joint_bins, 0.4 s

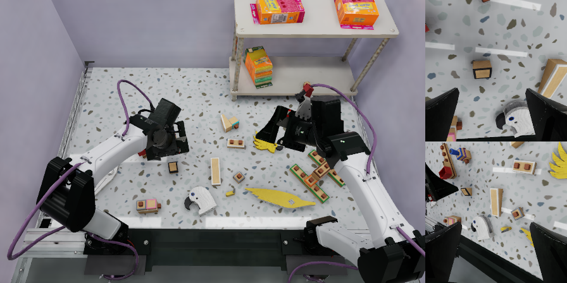R joints 15 61 58 -39 -23 29, 258 -158 227, 58 54 -61, 12 -80 -59, 87. L joints -30 86 61 -44 -6 -40, 268 146 99, 36 -10 -93, 16 -97 16, 87. Camera -170 15 961, 49 0 -87, 0 -100 1

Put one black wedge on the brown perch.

128 128 128 128 128 128 255 122 139 125 123 121 124 255
